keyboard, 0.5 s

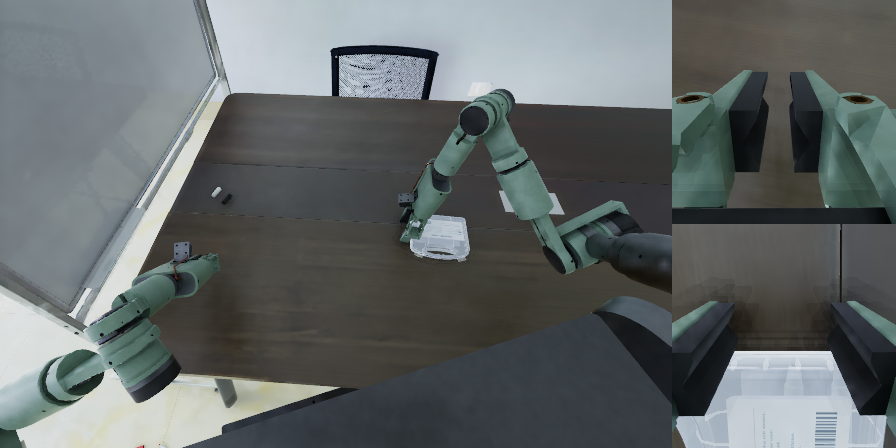R 178 653 485, -19 98 2, 12 0 99, 46. L -288 602 361, -10 73 68, 99 0 14, 11. Base. Head -17 53. Camera 677, 0 79 61, 100 0 0

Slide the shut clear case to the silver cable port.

R> d108 f1 s14 q2 z3
